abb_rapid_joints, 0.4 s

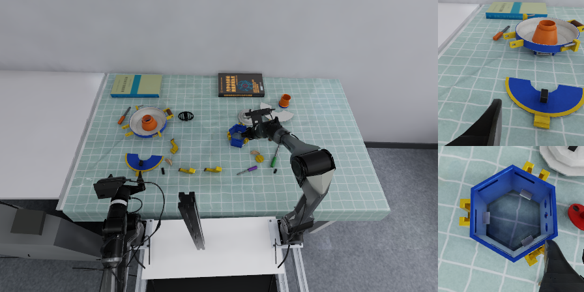R joints 16 101 -62 -1 25 3, 404 -176 100, 48 12 -87, 24 -97 0, 25. L joints 3 -1 0 10 26 -8, 172 333 146, 92 15 -36, 14 -99 -5, 100. Camera -194 -8 968, 52 -2 -85, -1 -100 2
T_ROB_R: MoveAbsJ [15.9,101.3,-61.6,-0.6,25.0,3.4], vmax, fine, tool0;
T_ROB_R: g_MoveTo 24.7;
T_ROB_L: MoveAbsJ [2.6,-1.4,0.1,10.0,25.7,-8.4], vmax, fine, tool0;
T_ROB_L: g_MoveTo 99.6;

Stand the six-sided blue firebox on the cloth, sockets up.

T_ROB_R: MoveAbsJ [15.6,107.4,-66.7,-0.6,23.8,3.1], vmax, fine, tool0;
T_ROB_R: g_MoveTo 24.2;
